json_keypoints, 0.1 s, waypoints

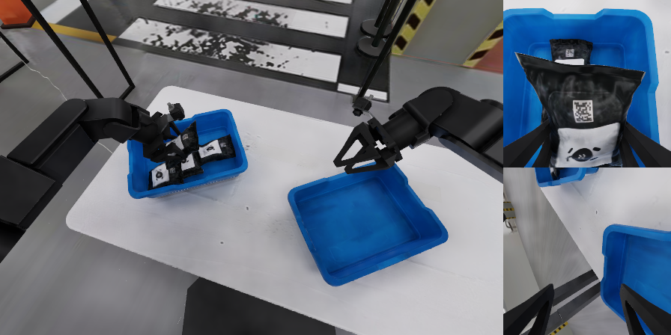R 446 -167 207, -25 72 -64, 19 -62 -76, 67. L 560 212 111, 15 -54 -83, -96 -27 0, 60. Base. Camera 217 24 600, 50 0 -87, 0 -100 0
{"right": {"points": [475.7, -253.3, 284.3, 437.7, -139.8, 240.1, 453.8, -193.4, 173.7]}, "left": {"points": [542.1, 276.2, 210.6, 521.5, 200.8, 111.2, 598.3, 222.3, 111.0]}, "base": [0.0, 0.0, 0.000]}

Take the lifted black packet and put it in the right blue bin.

{"right": {"points": [479.0, -241.4, 285.2, 438.8, -128.1, 241.7, 457.8, -181.4, 174.4]}, "left": {"points": [534.1, 265.7, 215.9, 528.1, 192.1, 118.0, 576.7, 205.6, 117.9]}, "base": [-0.5, 0.0, -0.001]}
